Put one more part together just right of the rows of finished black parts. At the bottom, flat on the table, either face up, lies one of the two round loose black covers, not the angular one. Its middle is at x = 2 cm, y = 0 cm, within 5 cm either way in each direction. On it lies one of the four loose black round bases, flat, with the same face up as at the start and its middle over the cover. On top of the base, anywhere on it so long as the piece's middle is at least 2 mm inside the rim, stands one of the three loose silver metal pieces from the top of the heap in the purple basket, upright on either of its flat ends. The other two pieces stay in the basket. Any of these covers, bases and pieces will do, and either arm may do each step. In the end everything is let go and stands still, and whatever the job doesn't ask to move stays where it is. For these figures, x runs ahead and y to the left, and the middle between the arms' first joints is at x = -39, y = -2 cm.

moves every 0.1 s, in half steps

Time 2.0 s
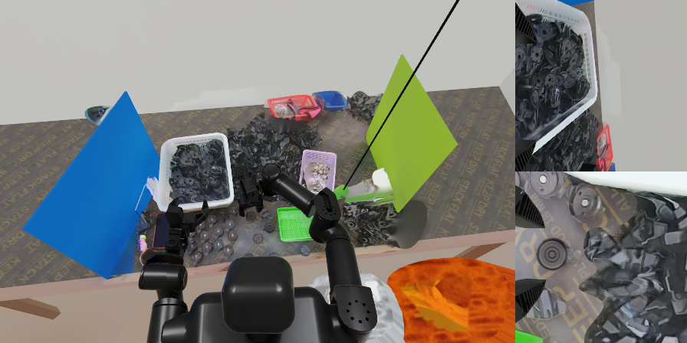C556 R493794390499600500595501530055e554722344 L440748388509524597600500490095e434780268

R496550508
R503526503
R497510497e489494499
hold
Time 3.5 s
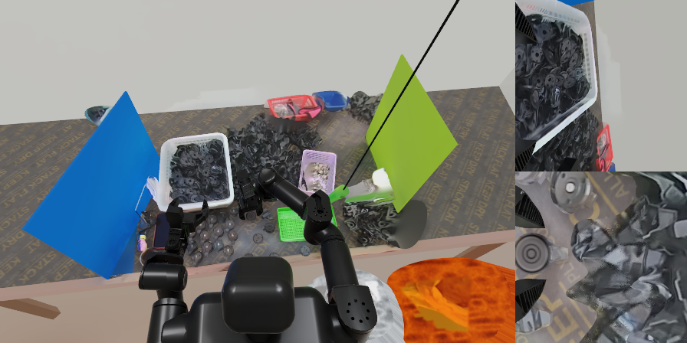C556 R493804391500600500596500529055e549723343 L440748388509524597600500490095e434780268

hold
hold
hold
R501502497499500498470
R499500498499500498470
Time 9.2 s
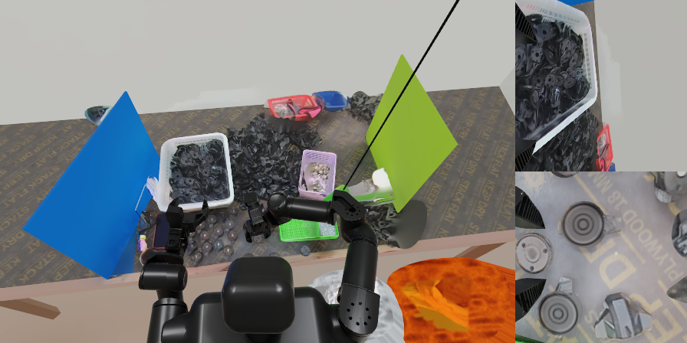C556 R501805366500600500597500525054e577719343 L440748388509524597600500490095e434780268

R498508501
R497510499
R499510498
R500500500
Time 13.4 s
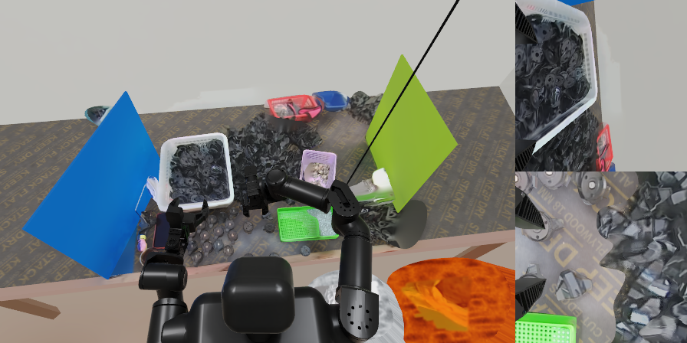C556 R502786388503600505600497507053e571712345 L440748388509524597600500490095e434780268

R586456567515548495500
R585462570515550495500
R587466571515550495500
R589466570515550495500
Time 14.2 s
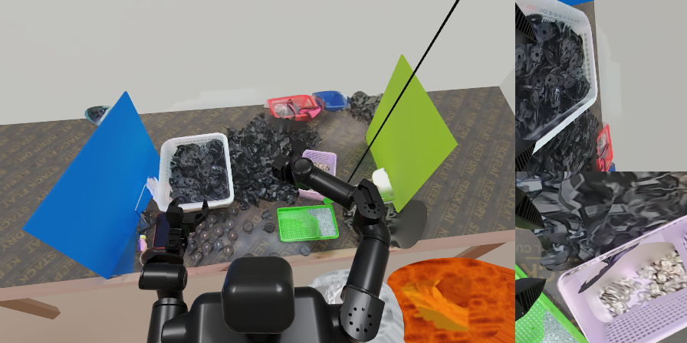C556 R537774414518597517581495441053e585707342 L440748388509524597600500490095e434780268

R592468572515552493500
R589470570515550495500
R588490566510534497500
R588512565506518498500
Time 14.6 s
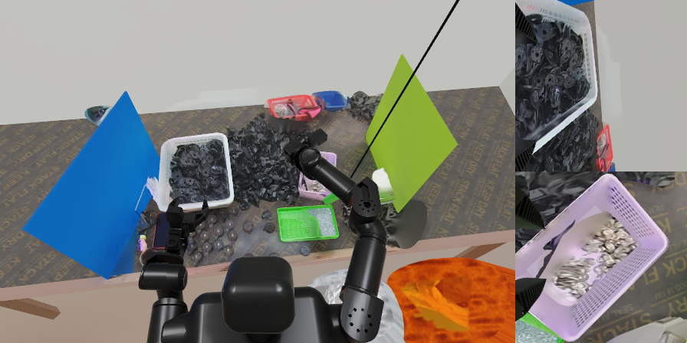C556 R555770429528594519557499418053e581706343 L440748388509524597600500490095e434780268

R578552547502510499500
R565584532
R544602513
R530602503
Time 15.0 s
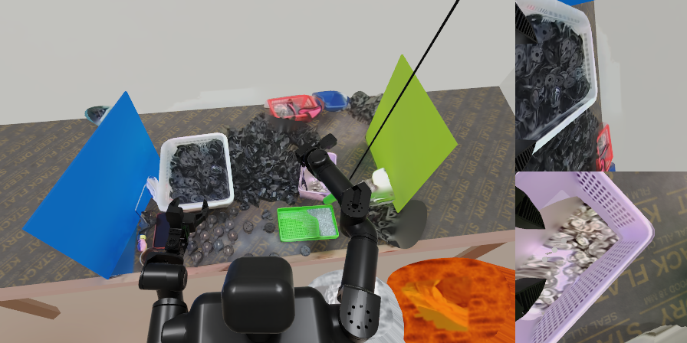C556 R569787437528594519554501416053e575713344 L440748388509524597600500490095e434780268

R516576499
R510550497e482534497
R504520501e493520498
R497508497
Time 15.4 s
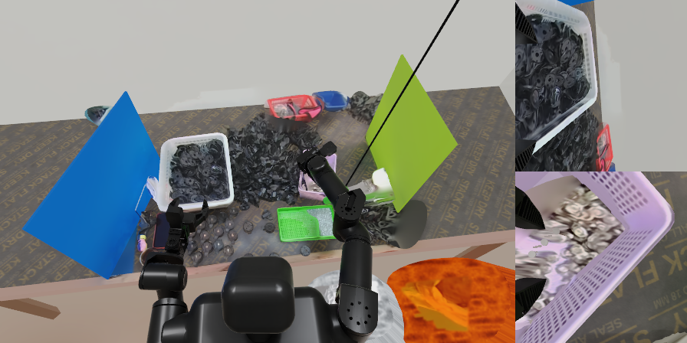C556 R571797436529594518554500416053e572719344 L440748388509524597600500490095e434780268

R496496501
R499496503
hold
R499496503
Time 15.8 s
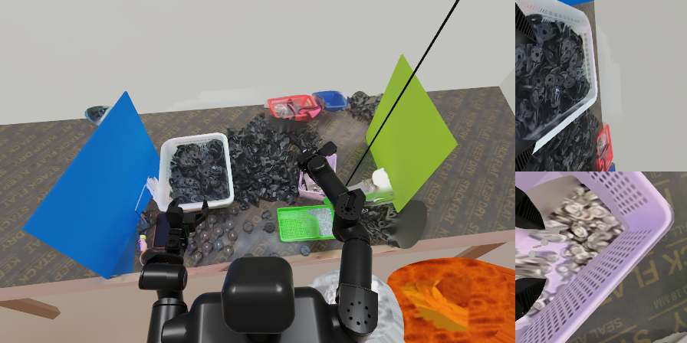C556 R571796436529594518554500416053e571719344 L440748388509524597600500490095e434780268

R496498501
hold
hold
hold
hold
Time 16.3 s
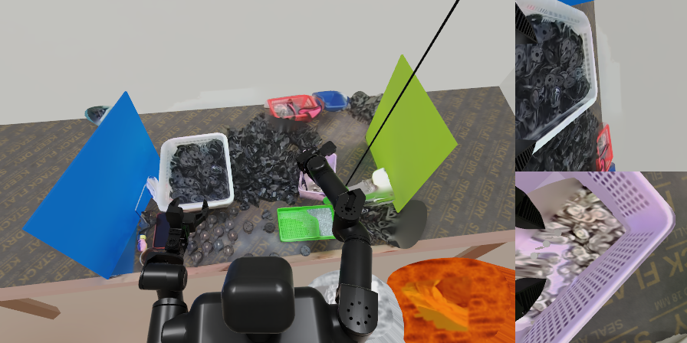C556 R571796436529594518554500416053e572719344 L440748388509524597600500490095e434780268

R504500499500500500462
R506500498500500500462
R506504498500500500471
R502508499500500500489
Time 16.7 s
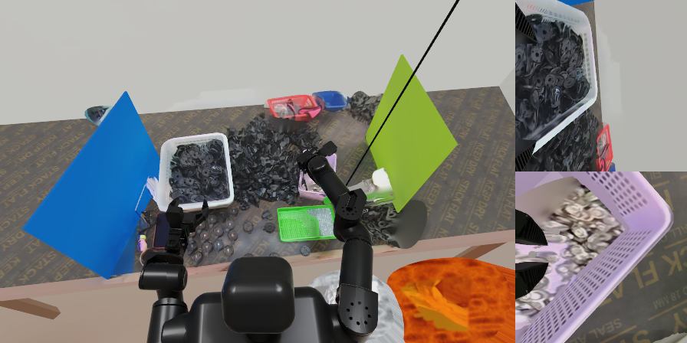C556 R571796436529594518554500416017e572719344 L440748388509524597600500490095e434780268

R499512498
R499516496
R497516499
R499516498
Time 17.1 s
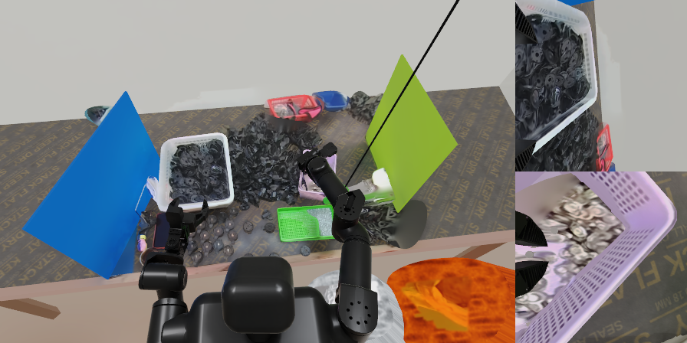C556 R572798436529594519554500416016e571720344 L440748388509524597600500490095e434780268

R499514496
R499510496
R497506499
R497504499
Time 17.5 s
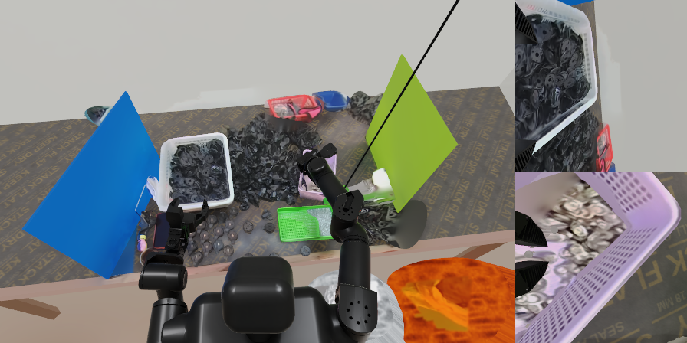C556 R572799436529594518554500416016e570721344 L440748388509524597600500490095e434780268

R497504499
R499504498
R499504498
R499502498
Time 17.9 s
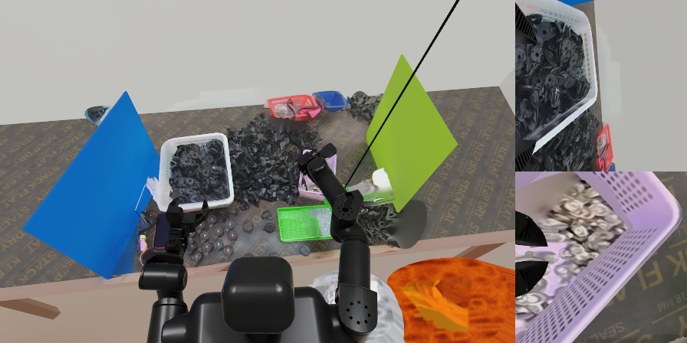C556 R572799436529594518554500416016e570721344 L440748388509524597600500490095e434780268

R499502498
hold
R499502498500500500484
R499502498500500500484
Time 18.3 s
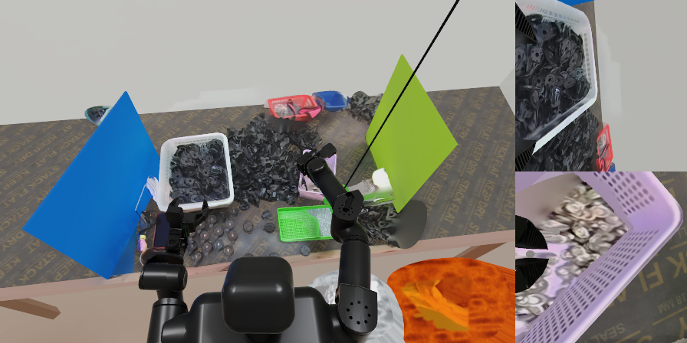C556 R571799436529594519554500416010e570721344 L440748388509524597600500490095e434780268

R501502497500500500490
R503502497499500498494
R503502497499500498494
R504502499500500500494
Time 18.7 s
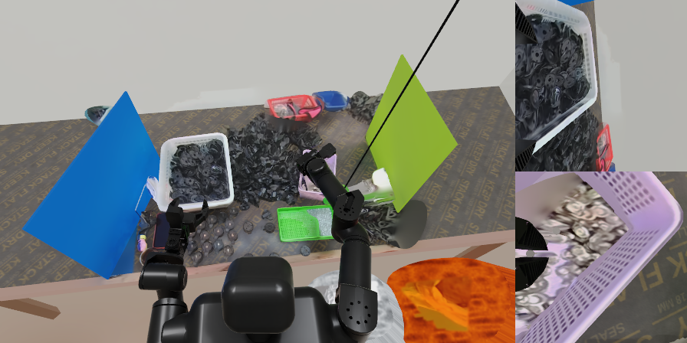C556 R571799436529594519554500416007e571721344 L440748388509524597600500490095e434780268

hold
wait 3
R497478499
R493454498
R480408504
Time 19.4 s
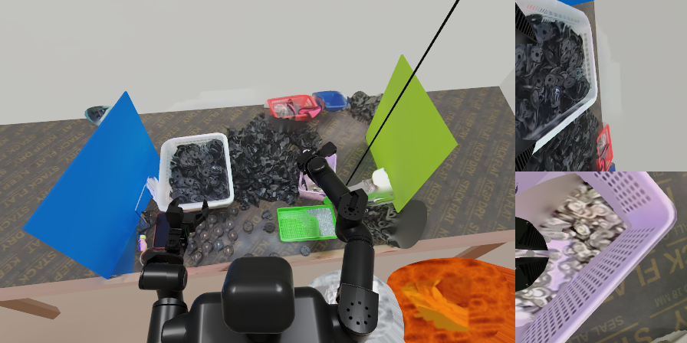C556 R571794435530594517554499416007e575718344 L440748388509524597600500490095e434780268

R472378505
R455374497
R443386485
R421424462503488501494
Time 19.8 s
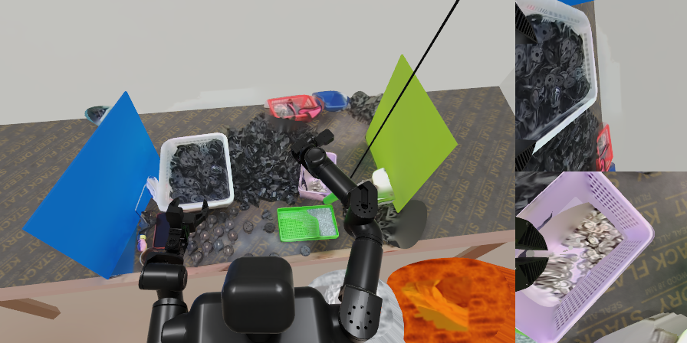C556 R563774433530594517554499416007e580710344 L440748388509524597600500490095e434780268

R408452447503480501494
R399490431500470500494
R395508428503464501494
R396522424503464501494
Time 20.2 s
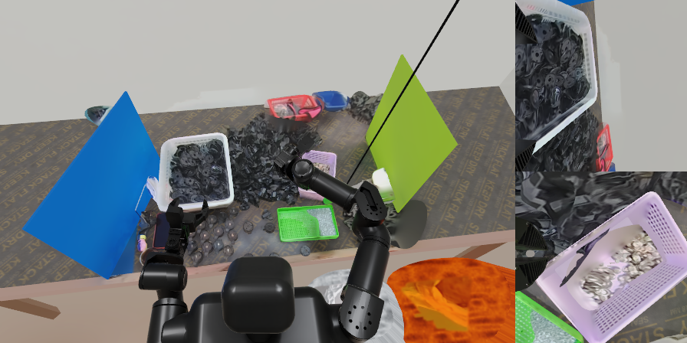C556 R541771418524594524571500429007e585710342 L440748388509524597600500490095e434780268

R396524422500464500494e502494499
R395524420500462500493e491488505
R398520423502462499494
R396522424502462499494
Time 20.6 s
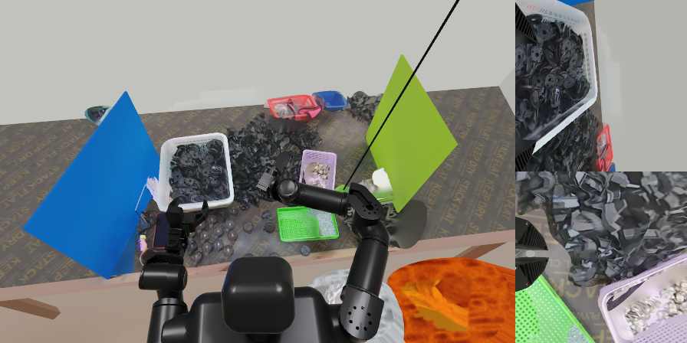C556 R520777402517594529587500450007e583710343 L440748388509524597600500490095e434780268

R396524422500464500493
R395530420500464500494
R398532423501464502494e452492513
R411552432501472502494e445496511
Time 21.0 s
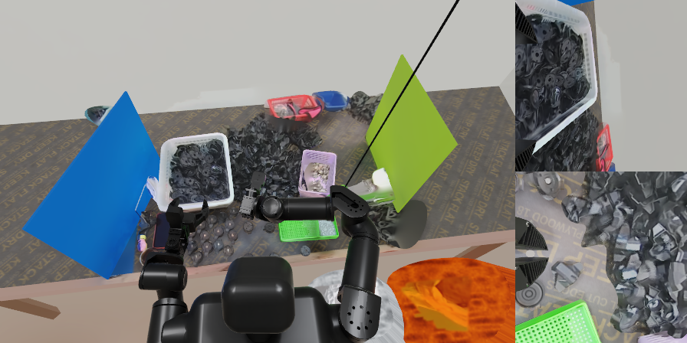C556 R501783387509594532596500472007e576711344 L440748388509524597600500490095e434780268

R428566445504482499494
R458568465501492497494
R481560481
R496538499
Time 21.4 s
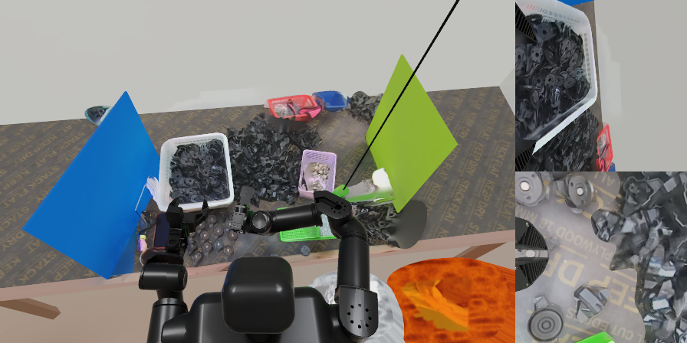C556 R491797380508594533598499479007e567716345 L440748388509524597600500490095e434780268

R497524499e488494502
R499506503e492486502
hold
hold
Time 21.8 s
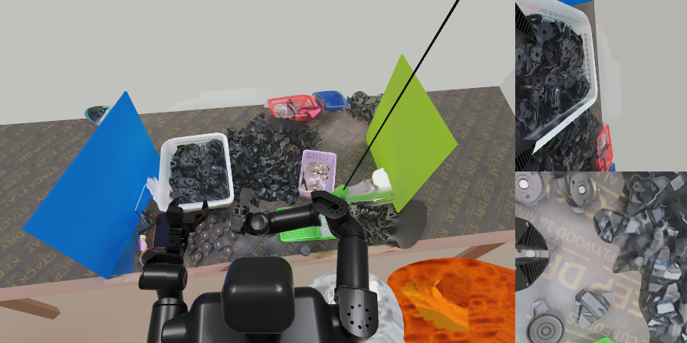C556 R491799380507594534598500479007e566716345 L440748388509524597600500490095e434780268

hold
R500498500500500500533
R500498500500500500533
R499478498500500500527
R497458499501500502511
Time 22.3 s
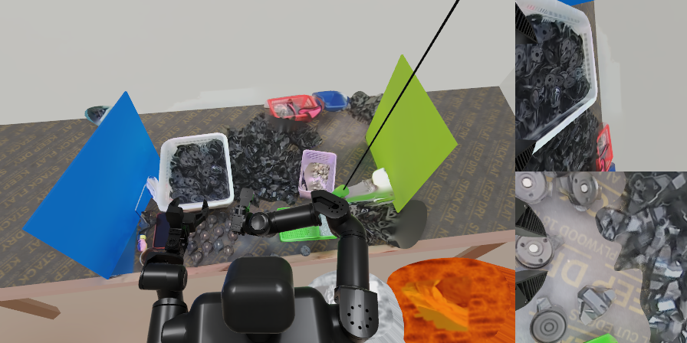C556 R491797379508594533598499479037e566714346 L440748388509524597600500490095e434780268

R493424492
R493402477e508440504
R487410473e501440502
R490430474
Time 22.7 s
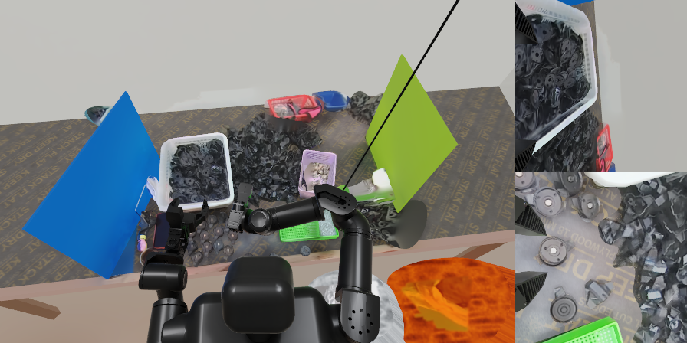C556 R490781374508594533598500479039e568705346 L440748388509524597600500490095e434780268

R495464485
R497484497
R501496502
R501496502
R499496503
R499496503
R499496503
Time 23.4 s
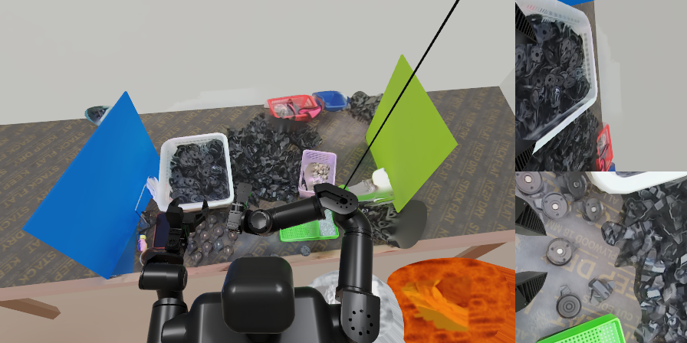C556 R489778373507594534598500479039e568703346 L440748388509524597600500490095e434780268

hold
hold
hold
hold
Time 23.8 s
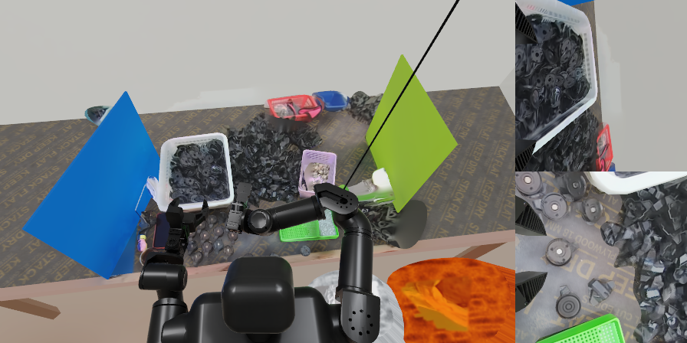C556 R489778373507594534598500479039e568703346 L440748388509524597600500490095e434780268

hold
hold
hold
hold
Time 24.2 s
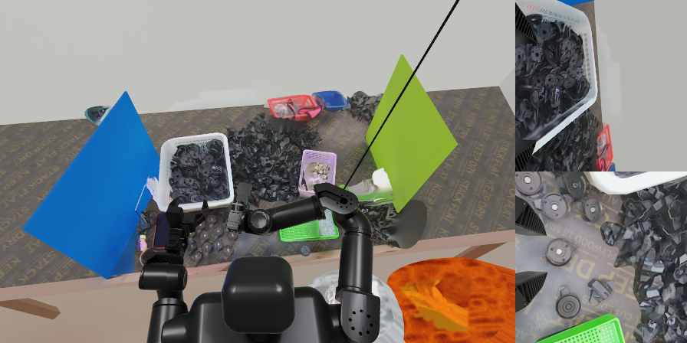C556 R489778373507594534598500479039e568703346 L440748388509524597600500490095e434780268

hold
hold
hold
hold
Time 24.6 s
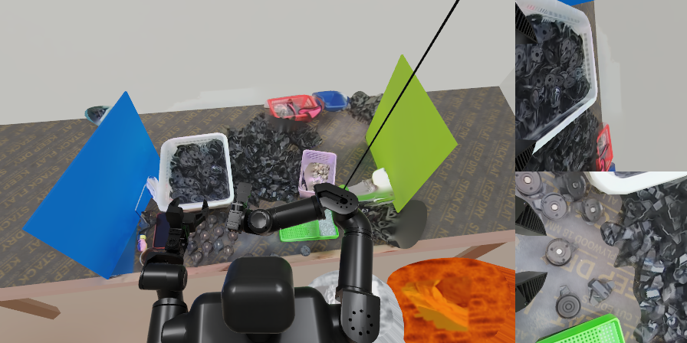C556 R489778373507594534598500479039e568703346 L440748388509524597600500490095e434780268

done
